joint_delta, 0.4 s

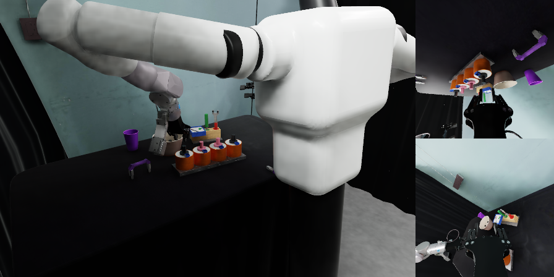R joints 12 75 -37 -114 113 -6 9, 483 -175 252, 77 62 -16, 34 -60 -72, 49. L joints -115 54 136 -117 87 -22 -13, 428 151 139, 47 -37 -80, 70 71 8, 28. Camera -438 532 525, 80 -46 -39, -50 -87 -1

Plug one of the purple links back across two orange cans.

R500500500500500500500501 L502558482617688463767501
